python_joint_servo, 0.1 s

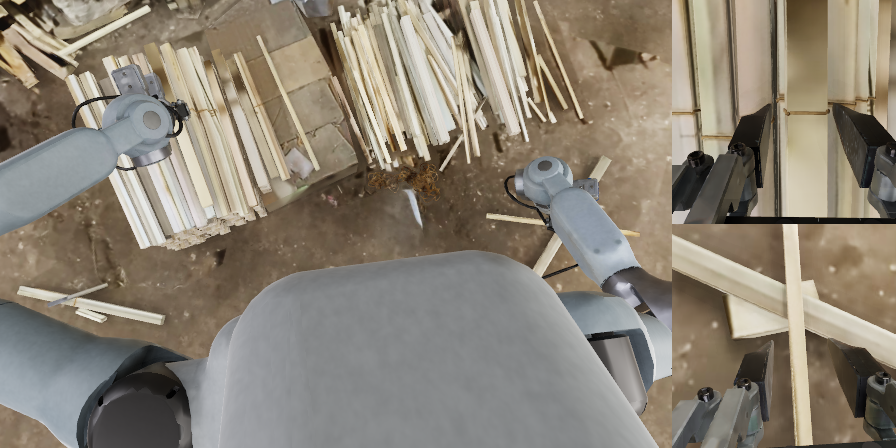R joints -71 42 9 79 119 29 74, 206 -571 65, -21 -46 -86, -96 26 10, 38. L joints 150 28 -87 -106 -132 9 -49, 516 315 303, 45 10 -89, 23 -97 0, 40. Camera 96 22 1206, 15 -2 -99, -13 -99 0
right.servo_j([-1.231, 0.733, 0.155, 1.385, 2.069, 0.511, 1.295])
right.gripper.move(0.038)
left.servo_j([2.614, 0.496, -1.516, -1.847, -2.312, 0.155, -0.858])
left.gripper.move(0.040)

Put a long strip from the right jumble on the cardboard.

right.servo_j([-1.233, 0.733, 0.154, 1.385, 2.069, 0.513, 1.291])
right.gripper.move(0.037)
left.servo_j([2.610, 0.494, -1.518, -1.850, -2.313, 0.157, -0.859])
